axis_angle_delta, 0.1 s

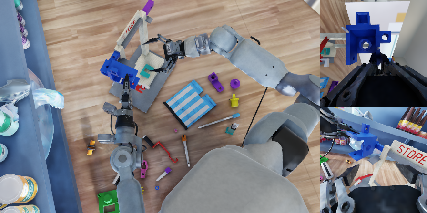R 501 -277 357, 62 71 -32, 78 -54 30, 101. L 481 -167 398, 69 -73 -1, 1 0 100, 10. Camera 116 44 1433, 19 -20 -96, -72 -69 0

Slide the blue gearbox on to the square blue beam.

right position: 0.0 0.0 0.0
left position: 0.3 -0.3 0.0; rotation: 0.48 -0.40 0.78 0.3; gripper: 0.0
